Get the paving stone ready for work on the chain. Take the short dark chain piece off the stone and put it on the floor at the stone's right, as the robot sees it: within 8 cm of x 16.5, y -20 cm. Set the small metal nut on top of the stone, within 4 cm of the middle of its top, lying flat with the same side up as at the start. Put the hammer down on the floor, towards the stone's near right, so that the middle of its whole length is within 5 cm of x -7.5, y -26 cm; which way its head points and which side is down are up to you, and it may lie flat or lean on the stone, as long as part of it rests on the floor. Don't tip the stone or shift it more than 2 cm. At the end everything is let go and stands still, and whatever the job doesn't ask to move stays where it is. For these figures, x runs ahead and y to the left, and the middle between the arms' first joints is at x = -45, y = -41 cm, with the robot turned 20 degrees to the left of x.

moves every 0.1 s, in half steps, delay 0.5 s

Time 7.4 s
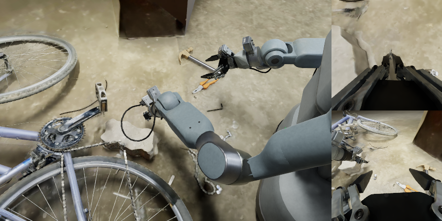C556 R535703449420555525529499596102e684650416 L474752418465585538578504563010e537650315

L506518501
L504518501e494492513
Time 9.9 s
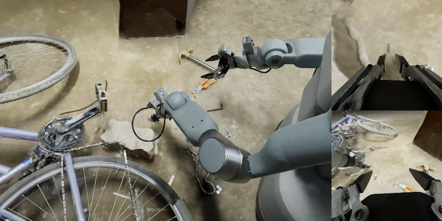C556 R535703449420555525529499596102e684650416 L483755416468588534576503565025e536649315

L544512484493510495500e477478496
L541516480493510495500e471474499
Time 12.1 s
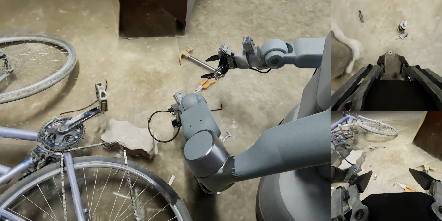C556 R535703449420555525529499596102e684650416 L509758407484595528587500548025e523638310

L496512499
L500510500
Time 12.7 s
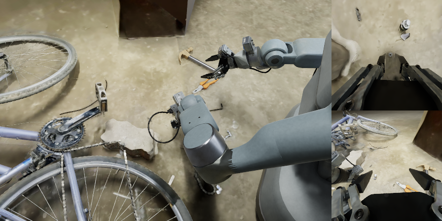C556 R535703449420555525529499596102e684650416 L509761408484595528587500549025e522636314

L500504498
L500500500
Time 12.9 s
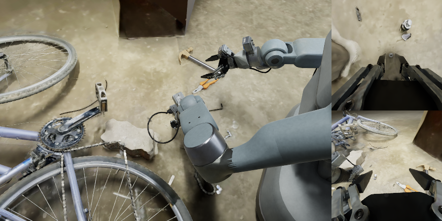C556 R535703449420555525529499596102e684650416 L508762408484595528587500549025e522636315

hold
hold
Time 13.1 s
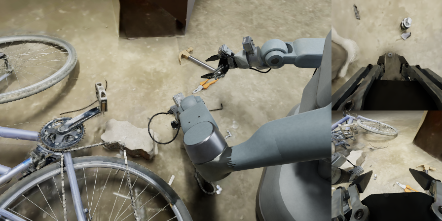C556 R535703449420555525529499596102e684650416 L509763408484595528587500550025e522636316

hold
L500500500500500500481
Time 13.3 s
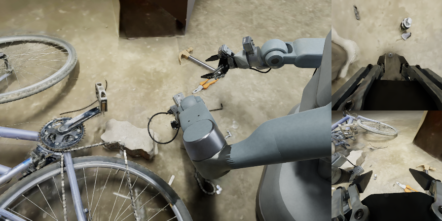C556 R535703449420555525529499596102e684650416 L509763408484595528587500549025e522635316

L500500500500500500481
L500500500500500500487
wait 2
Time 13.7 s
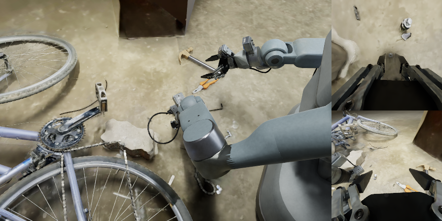C556 R535703449420555525529499596102e684650416 L509763408484595528587500549025e522635317

hold
L500488500
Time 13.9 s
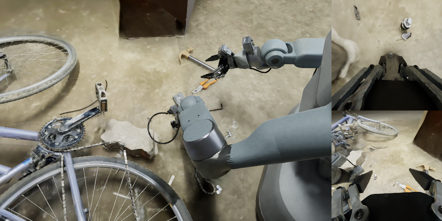C556 R535703449420555525529499596102e684650416 L509763408484595528587500549015e522635317

L500476500
L494460499
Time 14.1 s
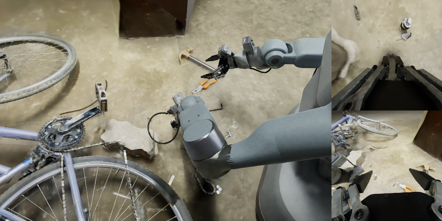C556 R535703449420555525529499596102e684650416 L509763408484595528587500549010e521635316

L486450501
L488466502
L497486505e490486500
Le494492503
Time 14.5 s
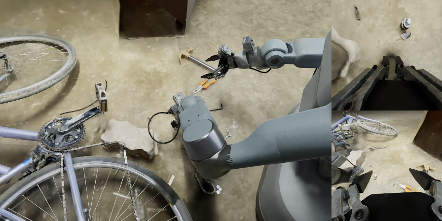C556 R535703449420555525529499596102e684650416 L509762408484595527587500549010e521634316

hold
hold
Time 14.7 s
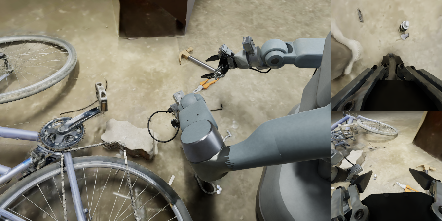C556 R535703449420555525529499596102e684650416 L509759408484595527587501549010e520633315

hold
L484478503500494500500
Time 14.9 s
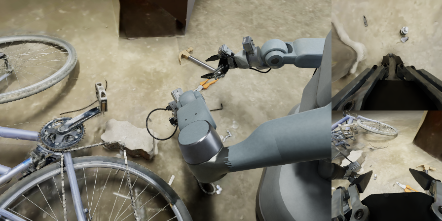C556 R535703449420555525529499596102e684650416 L507755408484595528587500549010e518631313

L470460501500486500500
L443440498502480500500
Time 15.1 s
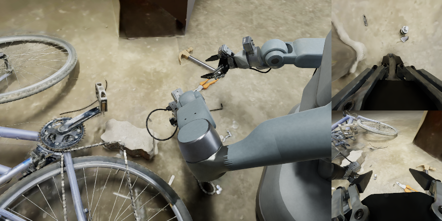C556 R535703449420555525529499596102e684650416 L507755407484595528587500549010e518630314

L430434494502476500500
L423444490500476502500e475460488
L431454488502480502500e477460494
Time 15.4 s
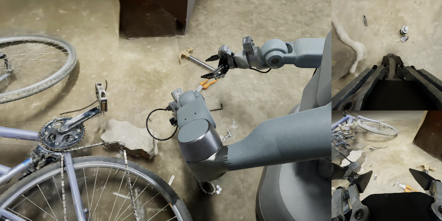C556 R535703449420555525529499596102e684650416 L507755407484595527587500550010e517630313

L433464480500484502500
L430474472498482500500
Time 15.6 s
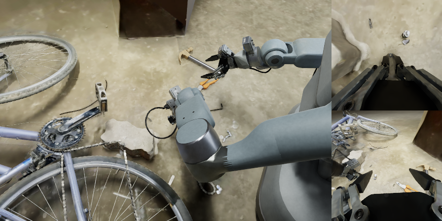C556 R535703449420555525529499596102e684650416 L504750407483595526584500555010e516629312

L428480474500480500500
L424482473500480502500
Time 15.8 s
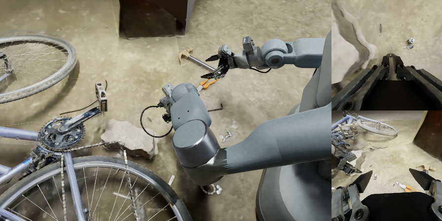C556 R535703449420555525529499596102e684650416 L497744406481595525579500562010e514626310

L425488469500478502500e489480498
L427492469500478500500e490480502
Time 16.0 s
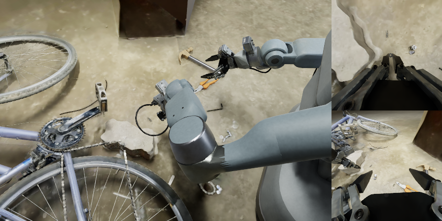C556 R535703449420555525529499596102e684650416 L491740405479595524574500567010e512622310

L429496466498482500500
L437504465498484500500
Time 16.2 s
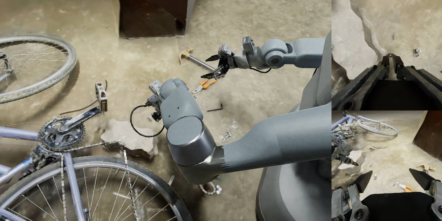C556 R535703449420555525529499596102e684650416 L485738403478595523570500571010e511621309

L446508469500484500500
L455508474500486500500
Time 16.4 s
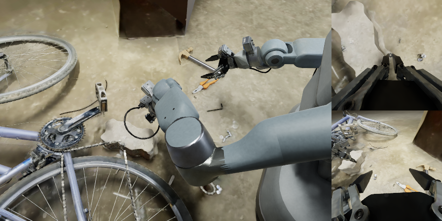C556 R535703449420555525529499596102e684650416 L479737401476595521567500575010e511620308

L472506483500492500500
L479508487e495488507
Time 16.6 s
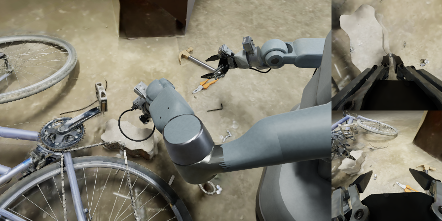C556 R535703449420555525529499596102e684650416 L471736398475595519560500580010e510618308

L484510489502498500500e494488509
L477510484
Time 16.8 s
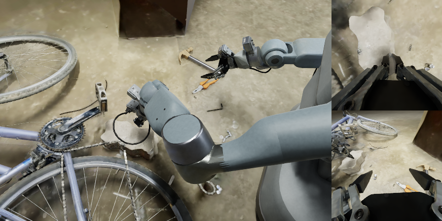C556 R535703449420555525529499596102e684650416 L467736395474595518557500582010e510618308

L481508487
L486506488
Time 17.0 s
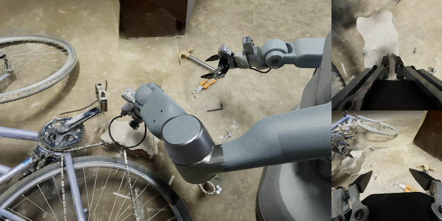C556 R535703449420555525529499596102e684650416 L462737393473595516553500585010e510618308

L490510490
L492514489
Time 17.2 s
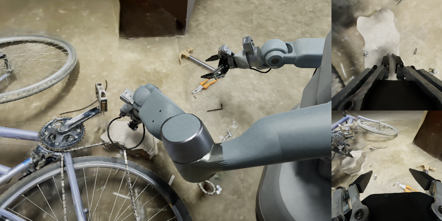C556 R535703449420555525529499596102e684650416 L461738392473595517552499586010e510617309

L496516489e498494511
L498512490498498500516e498492511
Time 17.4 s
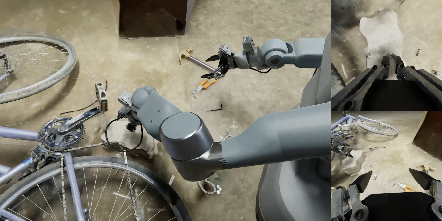C556 R535703449420555525529499596102e684650416 L459739390473595517551500586010e509616309

L495502495498498500516
L496498499500500500513
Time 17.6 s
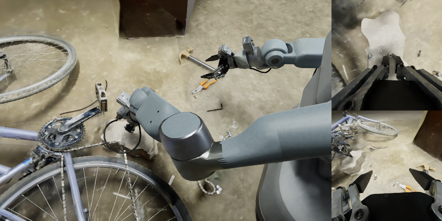C556 R535703449420555525529499596102e684650416 L457739390472595517551500586010e509616309

hold
hold
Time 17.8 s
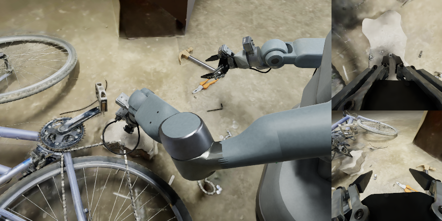C556 R535703449420555525529499596102e684650416 L457740389472595517551499586010e509616310

hold
hold
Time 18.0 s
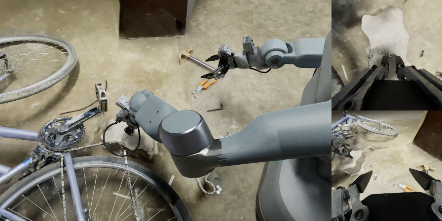C556 R535703449420555525529499596102e684650416 L457741388473595516551500586012e509616311

hold
hold
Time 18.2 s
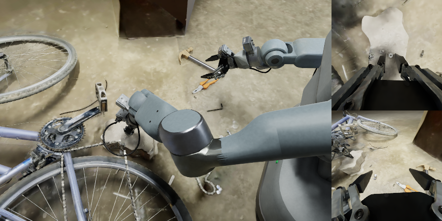C556 R535703449420555525529499596102e684650416 L457741389472595516551500586024e509616311

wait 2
R503510518499504496494 L504482497
R504522536497506492495 L507466495
R506530558496510489486 L515448495
R506536568496512487489 L524440498502504502500
R504528556498512490492e477508531 L520450500502506502500
R504528556496512491486e478504536 L524454500505510505500
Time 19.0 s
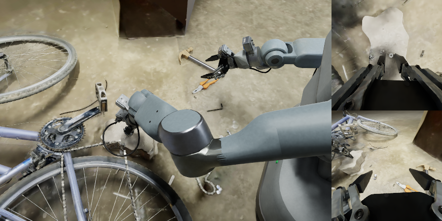C556 R535703449421556525529499596101e684650416 L457741388472595516551500586025e509615310

R506534558496510487487 L530450495507516507500
R508538568495512485491 L534446488507518507500
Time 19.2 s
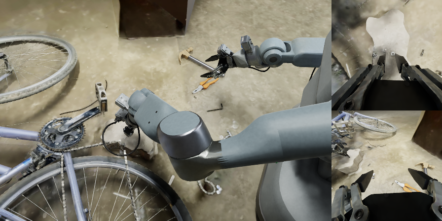C556 R536706453423559526532499595096e682651416 L457737386472595515550501586025e508613307

R505522548499508492500 L526466495505512503500
R502522546497508492487e482496544 L524472500505510503500e496472478
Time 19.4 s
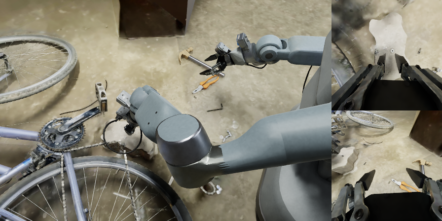C556 R536709459427562528536500593088e680653418 L459732385472595516551501586025e507610303

R506532554494510489487e475494555 L525468493505512505500e499470470
R507536572495512485491 L526462487503514508500
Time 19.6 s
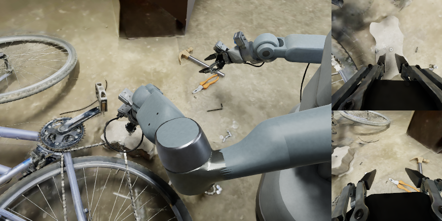C556 R537711462429565529538500592084e679653421 L460728385471594518553501585025e506608300

R504526542496508491500 L520476496503508504500
R504524546497508492487e479492542 L520482498504508501500
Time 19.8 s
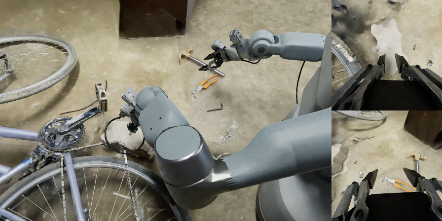C556 R538716469435569531542499591075e675654424 L463723383469593522559500581025e506604293

R506534554494510489487e474488556 L515480493505508503500
R509538572496512487491 L519476491503508504500
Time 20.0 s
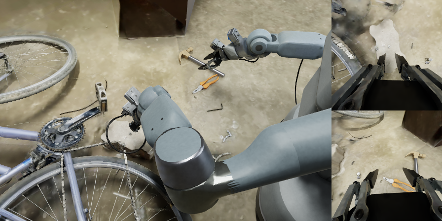C556 R538718473438572531545500589068e673654427 L465720383469592525562500579025e506601290

R504524542497508492500 L516484499502506502500
R506526544496508491500e476484547 L509494503
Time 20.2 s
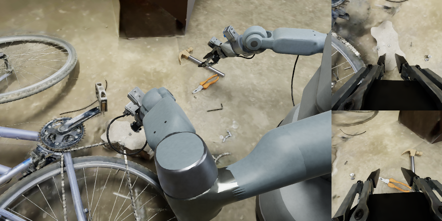C556 R539722479442575532548500588063e670654431 L467717381468591527565500576025e506599286

R505536552492510487500e467476565
R507538572494512487500
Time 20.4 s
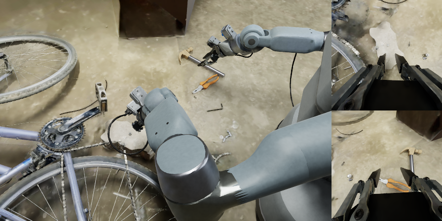C556 R540724483445578532551500586056e668654434 L468715381468590529567500574025e506598284

R504526544497508492500
R508528541496508491500e471482540
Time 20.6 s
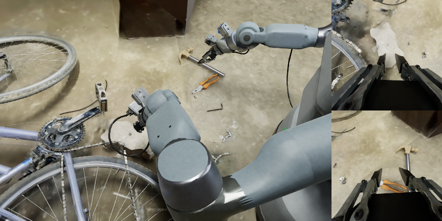C556 R540727488449580532553500585050e665653438 L469713380467590530568500573025e507597282

R507538552492510489500e459476552 Le497490507
R509538572494512487500 Le495490507
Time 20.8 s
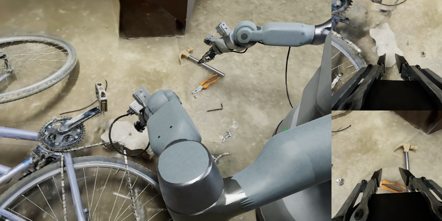C556 R541730492453583531557501582050e662652443 L470712380468589531569500572025e507596281

R506524544497506492500
R502522532497504494500e474478533
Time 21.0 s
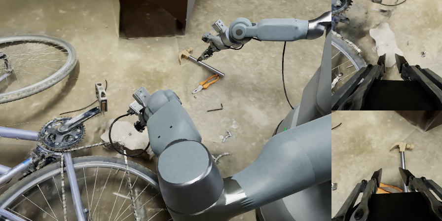C556 R541734499457585531560500580050e658650448 L470712380468589531569500572025e507596281

R501526530497504494500e472474536
R506522542499504494500
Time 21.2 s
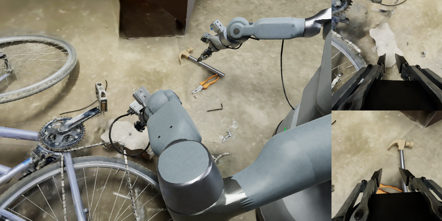C556 R542737501461587530562501579050e655649451 L470712380467589531569500572025e507596281

R504520532
R504514520
